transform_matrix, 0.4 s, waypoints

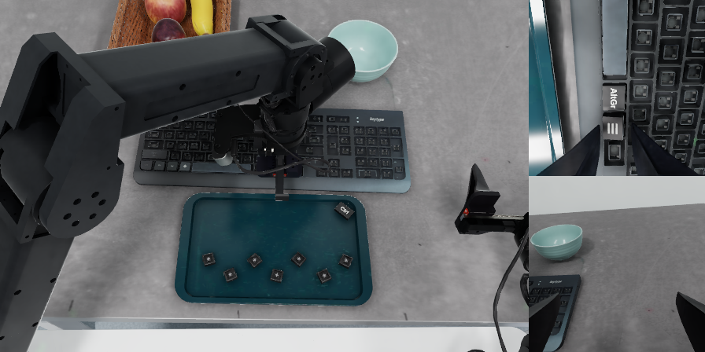R 239 -304 127, 97 0 -24, -2 -100 -7, 88. L 316 -18 30, 9 3 -100, 100 -4 9, 20. Camera -33 5 623, 48 0 -87, -1 -100 0
right matrix: 0.241 -0.017 0.970 0.239 -0.067 -0.998 -0.001 -0.304 0.968 -0.065 -0.242 0.127; gripper: 0.088
left matrix: 0.034 0.995 0.089 0.316 0.999 -0.036 0.026 -0.018 0.029 0.088 -0.996 0.030; gripper: 0.020

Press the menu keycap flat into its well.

right matrix: 0.241 -0.017 0.970 0.239 -0.068 -0.998 -0.001 -0.304 0.968 -0.065 -0.241 0.127
left matrix: 0.043 0.998 0.046 0.314 0.999 -0.043 -0.001 -0.018 0.001 0.046 -0.999 0.034
